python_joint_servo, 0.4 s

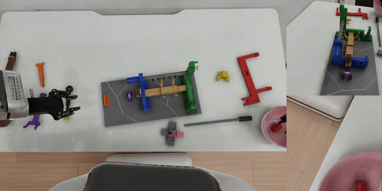R joints 7 62 -122 -71 82 60 -123, 200 -489 65, -1 1 -100, 89 46 0, 34. L joints -4 -66 113 81 57 62 -87, 274 230 191, 19 -70 -68, -96 -27 0, 31. Camera 145 3 861, 22 1 -98, -2 -100 -2
right.servo_j([0.128, 1.083, -2.136, -1.234, 1.424, 1.045, -2.146])
right.gripper.move(0.034)
left.servo_j([-0.076, -1.159, 1.970, 1.418, 1.003, 1.087, -1.519])
left.gripper.move(0.031)

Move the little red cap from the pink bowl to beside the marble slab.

right.servo_j([0.149, 1.158, -2.158, -1.145, 1.409, 1.015, -2.195])
right.gripper.move(0.035)
left.gripper.move(0.032)
